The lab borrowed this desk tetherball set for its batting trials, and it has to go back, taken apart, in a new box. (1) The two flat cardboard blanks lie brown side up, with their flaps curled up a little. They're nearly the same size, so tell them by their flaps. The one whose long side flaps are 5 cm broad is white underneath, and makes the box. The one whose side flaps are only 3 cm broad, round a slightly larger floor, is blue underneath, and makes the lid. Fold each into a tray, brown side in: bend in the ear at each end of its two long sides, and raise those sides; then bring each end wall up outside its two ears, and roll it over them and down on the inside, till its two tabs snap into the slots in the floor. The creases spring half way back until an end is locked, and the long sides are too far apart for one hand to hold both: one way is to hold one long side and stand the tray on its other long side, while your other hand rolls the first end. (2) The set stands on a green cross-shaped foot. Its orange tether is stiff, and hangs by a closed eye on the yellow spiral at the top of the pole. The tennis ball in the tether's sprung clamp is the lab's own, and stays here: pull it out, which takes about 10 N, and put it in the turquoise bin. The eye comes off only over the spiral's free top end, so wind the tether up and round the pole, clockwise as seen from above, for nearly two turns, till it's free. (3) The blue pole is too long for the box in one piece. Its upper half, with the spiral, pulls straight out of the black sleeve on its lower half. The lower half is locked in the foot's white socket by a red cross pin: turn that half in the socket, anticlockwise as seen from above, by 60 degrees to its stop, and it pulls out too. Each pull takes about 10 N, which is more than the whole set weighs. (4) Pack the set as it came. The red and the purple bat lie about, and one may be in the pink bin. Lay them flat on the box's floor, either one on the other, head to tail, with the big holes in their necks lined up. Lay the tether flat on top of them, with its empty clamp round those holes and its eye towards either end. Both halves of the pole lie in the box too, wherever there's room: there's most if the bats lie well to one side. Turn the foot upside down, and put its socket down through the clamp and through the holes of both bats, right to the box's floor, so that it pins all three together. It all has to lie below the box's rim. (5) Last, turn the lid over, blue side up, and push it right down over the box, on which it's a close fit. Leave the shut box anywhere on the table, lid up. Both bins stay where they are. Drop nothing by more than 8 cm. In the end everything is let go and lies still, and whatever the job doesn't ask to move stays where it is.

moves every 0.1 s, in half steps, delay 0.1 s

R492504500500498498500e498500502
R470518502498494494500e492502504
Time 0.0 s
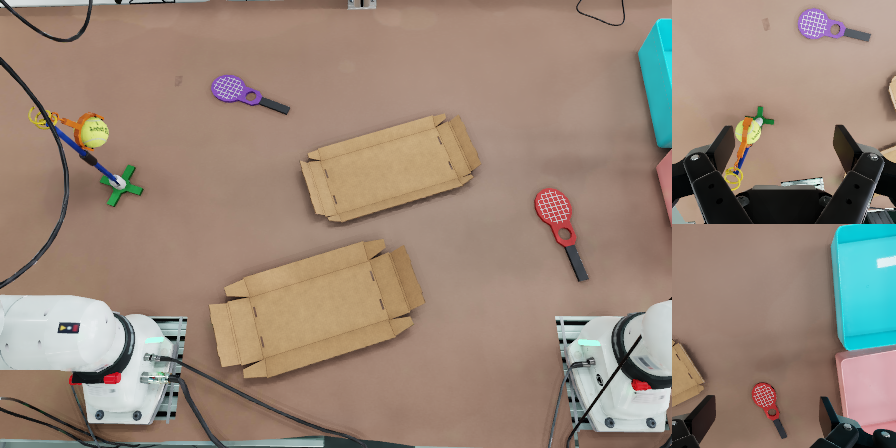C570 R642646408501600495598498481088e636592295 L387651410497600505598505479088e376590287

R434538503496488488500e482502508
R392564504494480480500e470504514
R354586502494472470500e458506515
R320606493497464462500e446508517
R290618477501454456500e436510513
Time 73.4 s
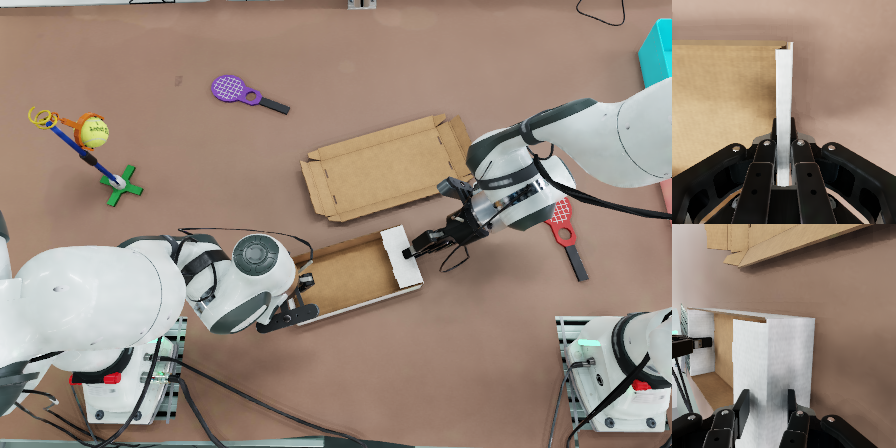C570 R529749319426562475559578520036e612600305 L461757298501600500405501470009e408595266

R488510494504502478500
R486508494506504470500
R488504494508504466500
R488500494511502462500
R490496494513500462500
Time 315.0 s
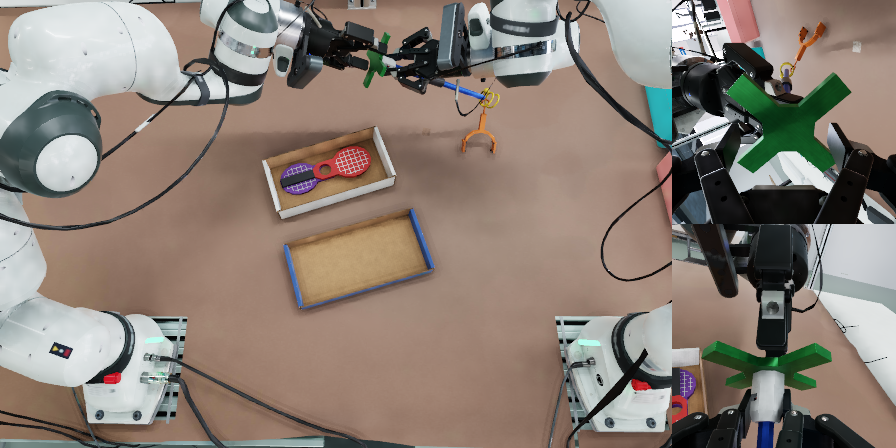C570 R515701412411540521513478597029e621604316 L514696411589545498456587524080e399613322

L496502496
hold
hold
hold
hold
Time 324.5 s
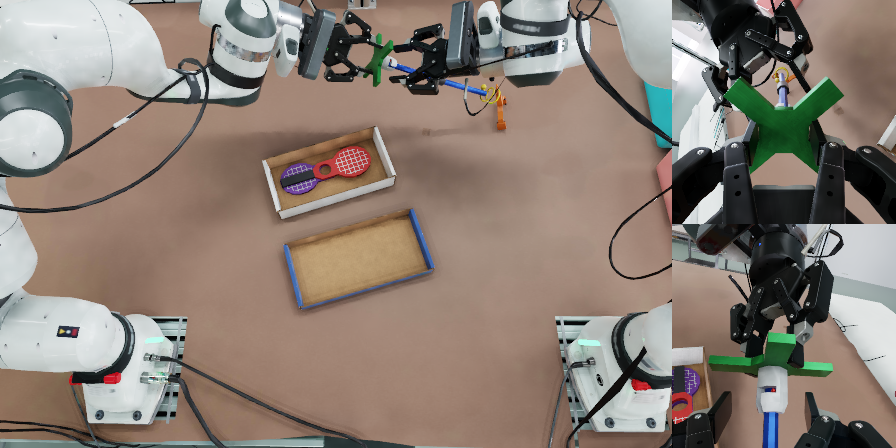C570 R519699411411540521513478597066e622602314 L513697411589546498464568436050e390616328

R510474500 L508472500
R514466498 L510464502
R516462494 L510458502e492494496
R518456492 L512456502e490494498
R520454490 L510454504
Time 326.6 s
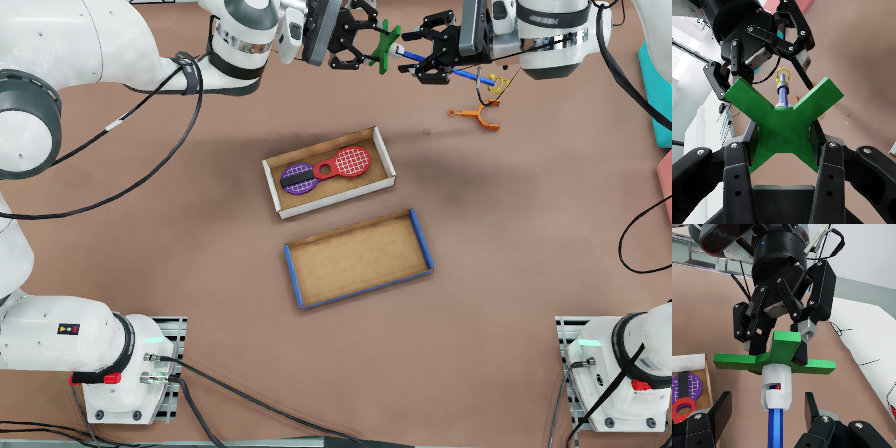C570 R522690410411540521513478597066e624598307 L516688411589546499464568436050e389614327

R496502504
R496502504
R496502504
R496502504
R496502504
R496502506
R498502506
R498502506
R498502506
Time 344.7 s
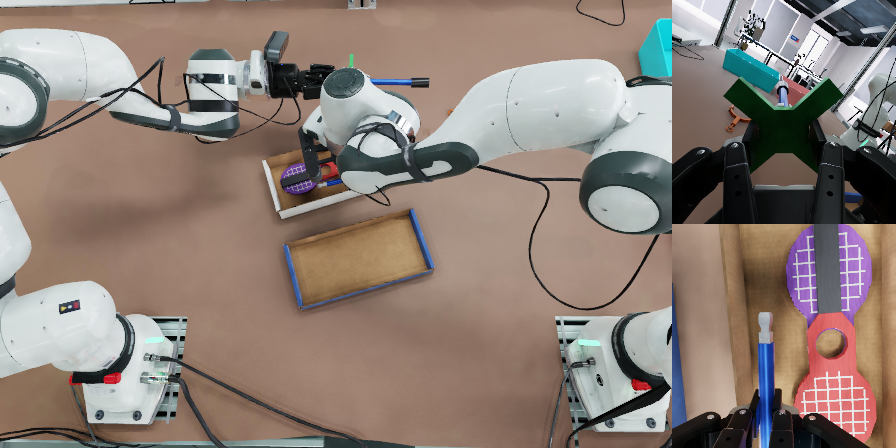C570 R496748366499600496478504597014e587623316 L500709407600498494494450414050e366638344

R498516512508500498490 L542506519500490498490
R498516512508502498490 L540506517500490498490
R498514512508502498490 L536506515500492498490
R498512512508502498490 L532508514500492498490
R498510512510500498490 L530508514500492498490
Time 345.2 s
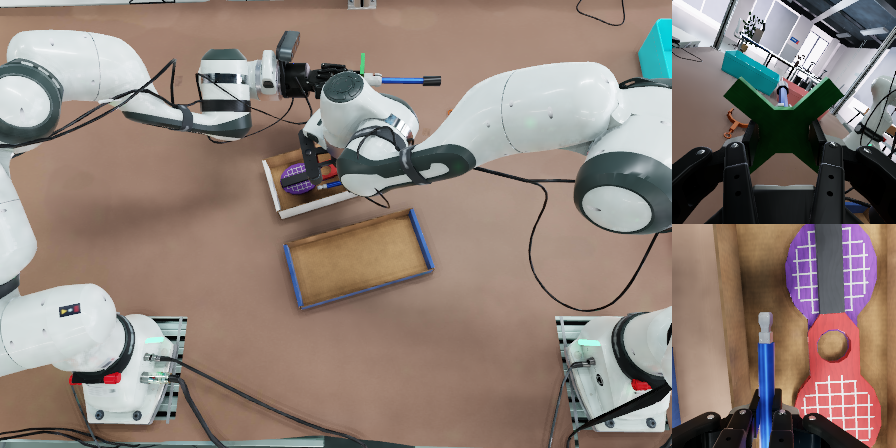C570 R496751366500600496478504597014e586625316 L506709408600497495494449414050e370641345

R498510512510500498490 L528508516500490500490
R498510512508500498490 L528508514500490500490
R500508512508502498490 L526506514500492500490
R500506512508502500490 L520506512502492500490
R500504512508502500490 L514508512500492500490
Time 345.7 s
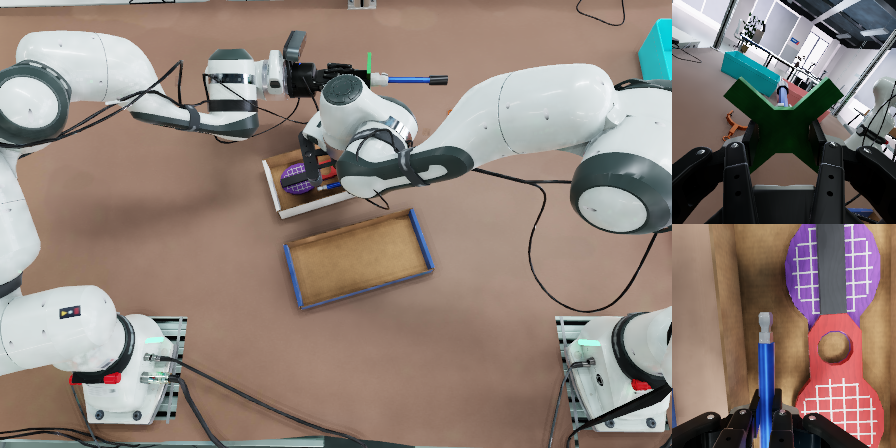C570 R495753366500600496478504597014e586626317 L509709408600497495494449414050e372642346

R500502510508500500490 L510508512500492500490
R500502510508500498490 L508508512500492500490
R500500508508500498490 L508508512500492500490
R500502506506500498490 L508506508500494500490
L508504504
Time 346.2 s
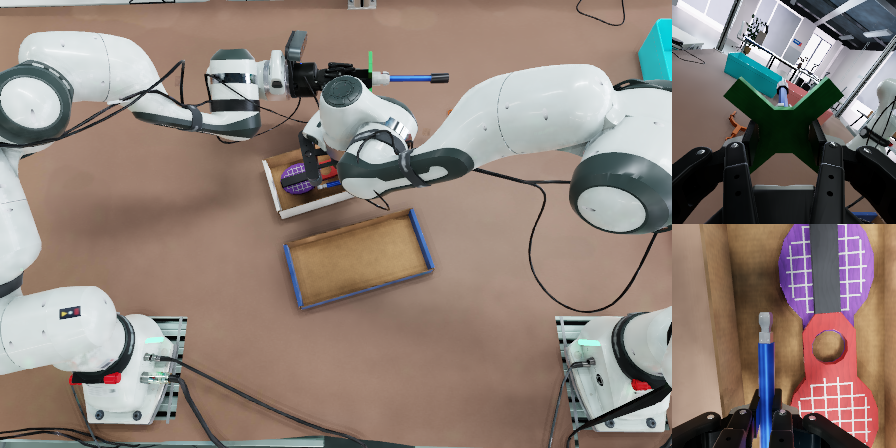C570 R495753367500600498478502598014e585626317 L510709409600497497496449414050e372642346

L506502502
hold
hold
hold
hold
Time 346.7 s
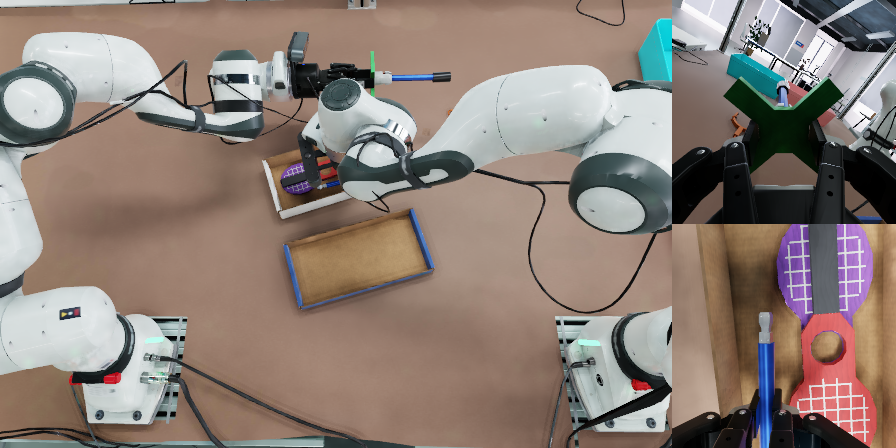C570 R495753367501600500478500597014e585626317 L511710410600497499497449414050e373643346

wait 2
R502498500500502502515
R502498500500502502515
R502498500500500500515
R504500498500500500507
R504500498
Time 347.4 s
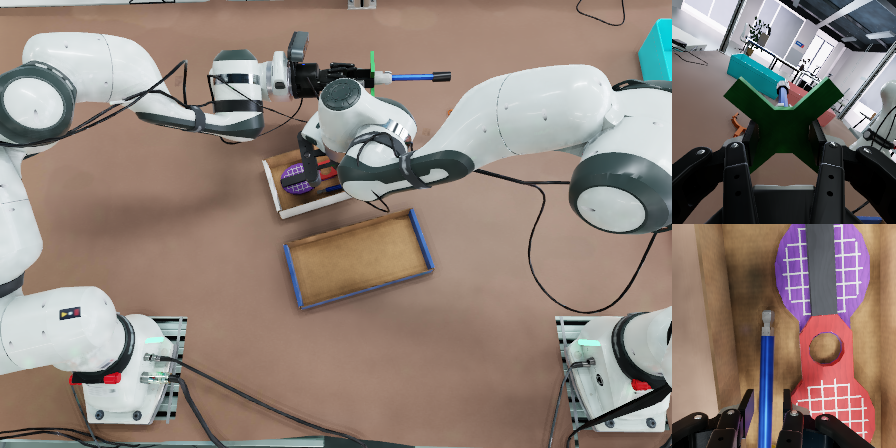C570 R495753367500600500478500598029e585626317 L511710410600497499497449414050e373643346

R504500498
R504500498
R504500498
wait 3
R500468500
R502440500
R506410502
R516390502
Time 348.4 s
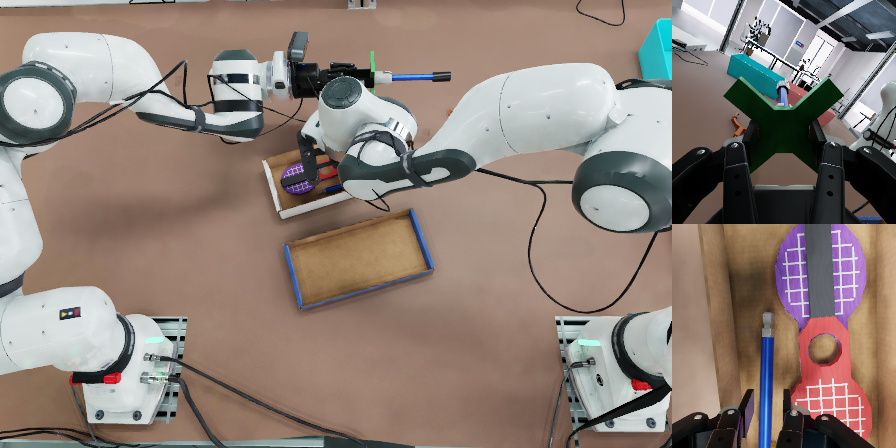C570 R494750368499600500478500598029e587624316 L511710410600497499497449414050e373643346

R546380511498506496500
R572378519496510496500
R594380525496516496500
R606382523494518498500
R608384520492520500500
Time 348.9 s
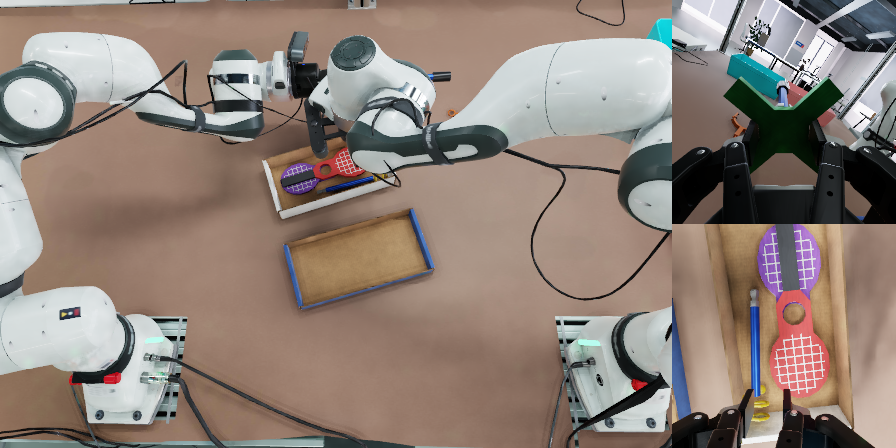C570 R502729375501600503483497599029e595614313 L511710410600497499497449414050e373643346

R606384515490518500500
R600384517490518500500
R596386521490516502500
R576406533490512502500
R557428543490508504500
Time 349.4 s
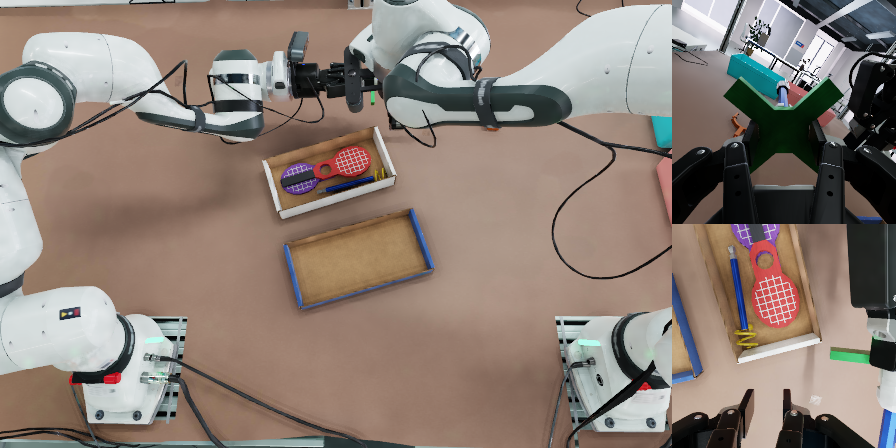C570 R522708384503600504497497600029e606603307 L511710410600497499497449414050e373643346

R541444551490506504500
R516464534490502506500
R499476546490500506500
R487486558490498506500
R481492578488496506500
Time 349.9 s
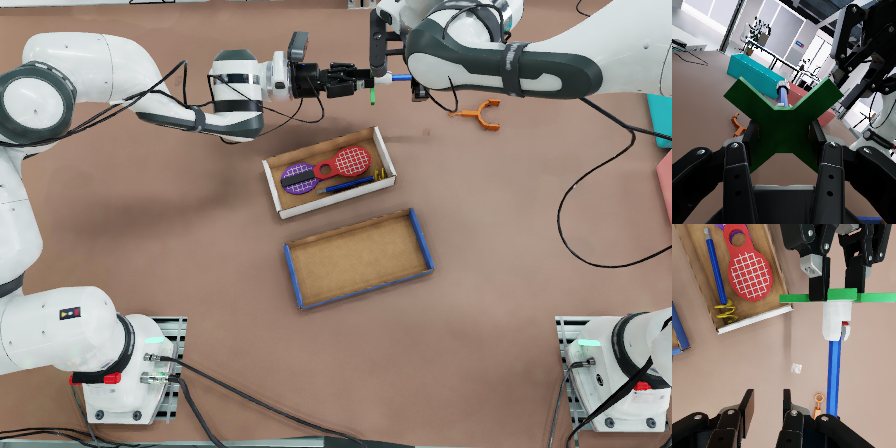C570 R532700394504600504502496600029e610602307 L511710410600497499497449414050e373643346

R479498566488496506500
R477516568490496506500
R475528562490496506500
R475530554490494504500
R477534538492494504500
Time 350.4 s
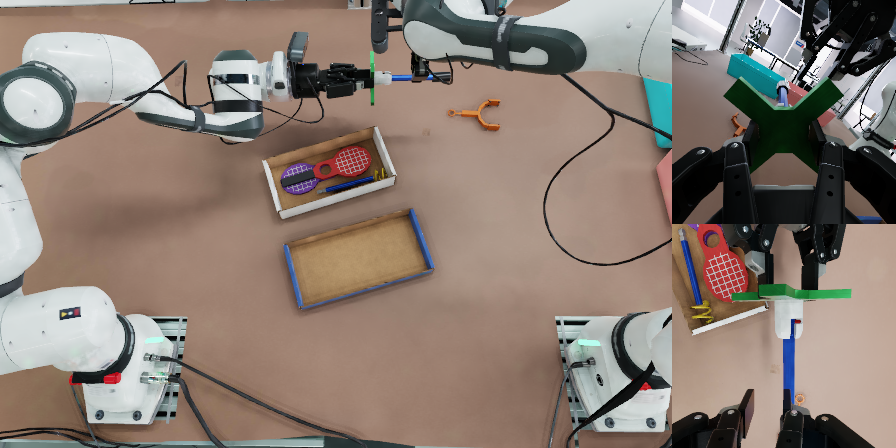C570 R532701406503600503503497600029e608607314 L511710410600497499497449414050e373643346

R480534524492494504500
R482530512494494502500
R482518508494494502500
R482514508496494504500
R482514510498494504500
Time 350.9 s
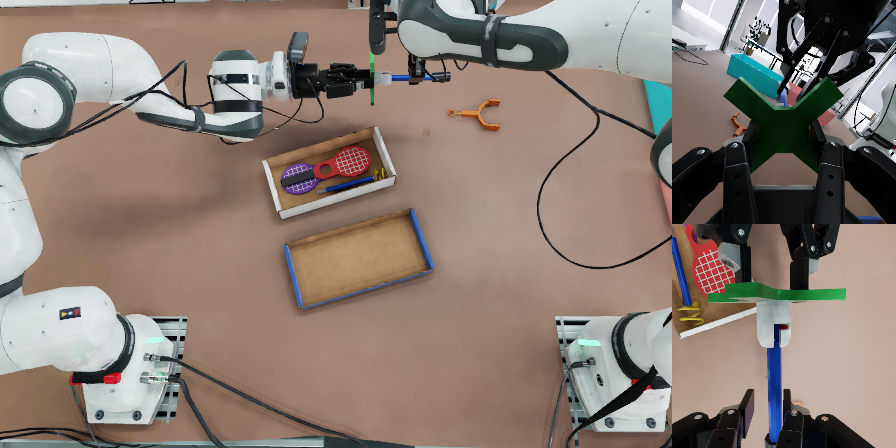C570 R532708409503600500503499600029e606612319 L511710410600497499497449414050e373643346

R482516510498494504500
R484520508498494504500
R486522508498494504500
R486520506498494502500
R488514506498494502500
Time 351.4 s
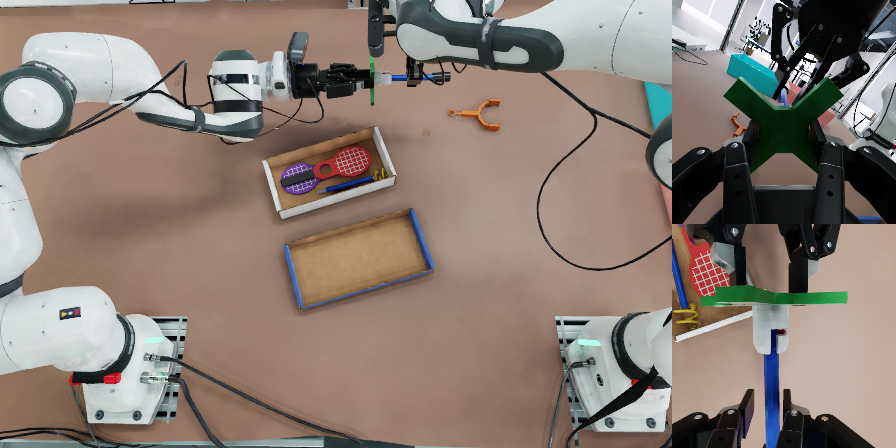C570 R531710409502600500503500600029e605613320 L511710410600497499497449414050e373643346

R488508504498494502500
R488504506498494502500
R488502506498494502500
R488502506498494502500
R488502506
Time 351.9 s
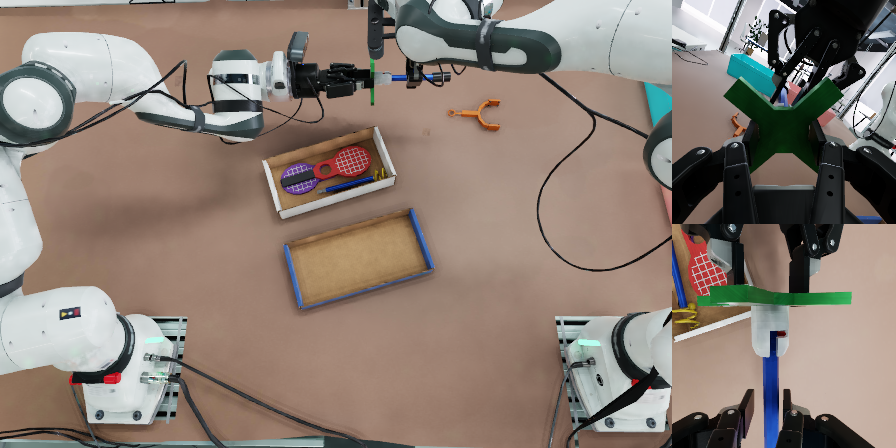C570 R531711409503600500502500600029e605614320 L511710409600497498497449414050e373643346

R488502504
R488500502
R490500498
R494498496
R498498494
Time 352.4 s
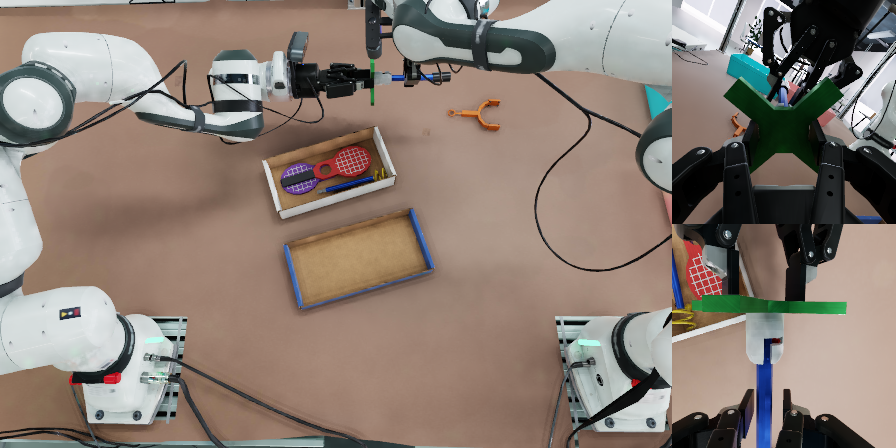C570 R530712411502600500500500600029e604615321 L511710409600497498497449414050e373643346

R502498494
R504498494
R504498496
R504498496
hold
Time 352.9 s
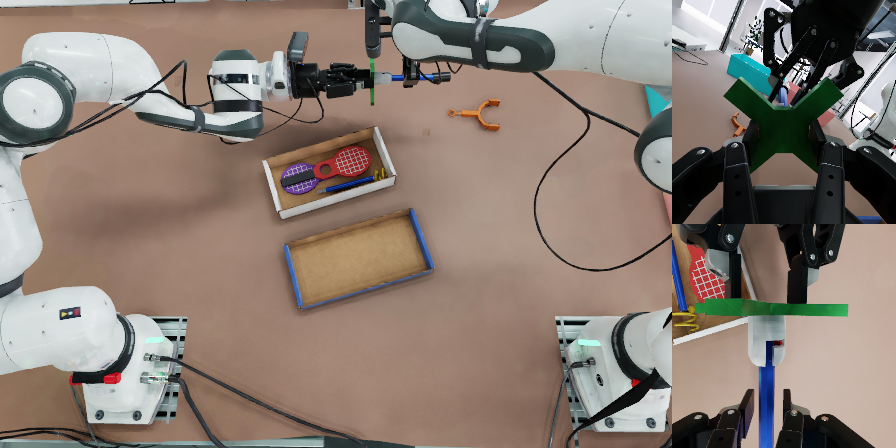C570 R529712410502600499501501600029e604615321 L511710409600497499497449414050e373643346

hold
hold
R500498500502500500471
R500498500502500500471
R500498500502500500473
R500498500502500500486
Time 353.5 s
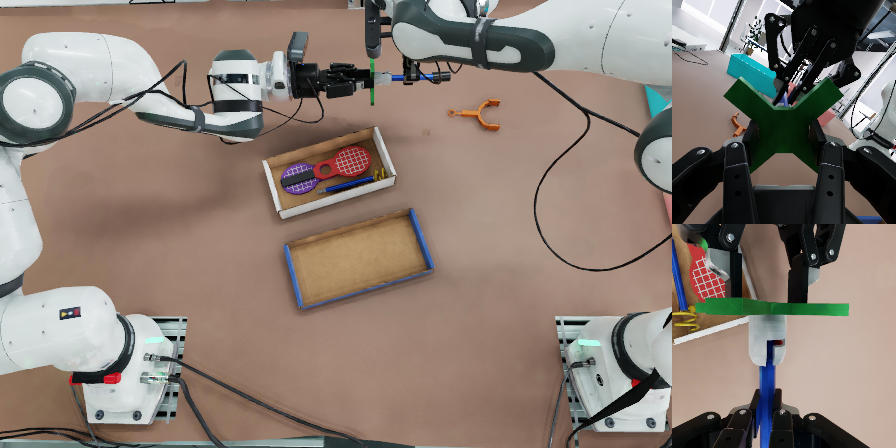C570 R530712410502600499501501600013e604615321 L511710409600497499497449414050e373643346

R500498500502500500487
R500498500502500500487
L500500500456500499490
L500500500412502501490
L500500500378504500490
L500500500364504502490
L500500500358504502490
